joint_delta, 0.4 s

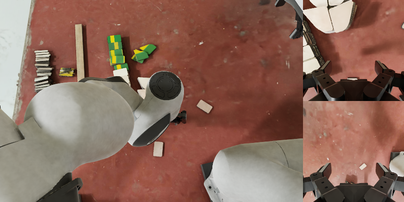R joints -8 -37 -14 -145 -9 107 29, 323 -427 357, -2 0 -100, -100 -1 2, 85. L joints -68 13 7 -149 -5 162 -84, 220 -104 57, 1 -1 -100, -32 -95 1, 85. Camera 6 -21 966, 30 -7 -95, -23 -97 0

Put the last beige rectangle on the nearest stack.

L514585466633511440599500
